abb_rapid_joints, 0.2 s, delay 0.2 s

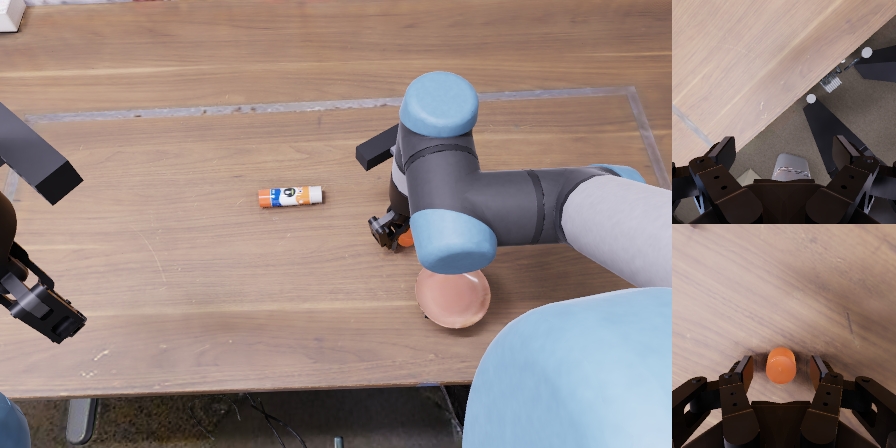R joints -180 -69 119 -140 -90 -30, 507 -114 27, 0 0 -100, 50 -86 0, 52. L joints -205 -118 117 -89 -89 18, 328 251 313, 1 2 -100, -68 -74 -2, 85. Camera 155 5 752, 45 -2 -89, -5 -100 -1
T_ROB_R: MoveAbsJ [-179.9,-68.9,118.6,-139.9,-90.2,-30.1], vmax, fine, tool0;
T_ROB_R: g_MoveTo 51.9;
T_ROB_L: MoveAbsJ [-204.8,-117.7,116.6,-89.4,-88.8,17.7], vmax, fine, tool0;
T_ROB_L: g_MoveTo 84.9;

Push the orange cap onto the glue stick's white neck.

T_ROB_R: MoveAbsJ [-179.9,-68.7,118.6,-139.9,-90.1,-30.1], vmax, fine, tool0;
T_ROB_R: g_MoveTo 47.7;
